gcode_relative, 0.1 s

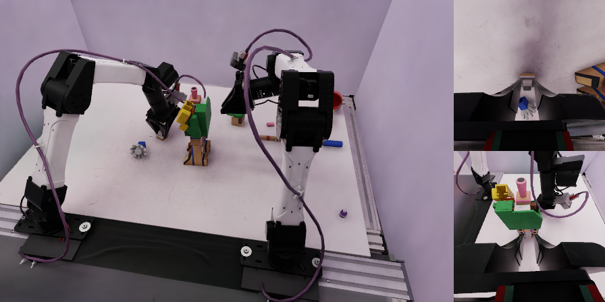R 344 -106 208, -8 96 -28, 100 7 -2, 24. L 402 130 22, 22 -10 -97, -40 -91 0, 30. Camera -346 -219 727, 70 11 -71, 15 -99 0

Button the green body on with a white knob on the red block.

T1 G91 G1 X0.2 Y0.5 Z0.1 A0.1 B-0.1 C-0.1 S23.9
T2 G91 G1 X1.1 Y-0.9 Z12.6 A-1.5 B-0.5 C1.1 S19.6
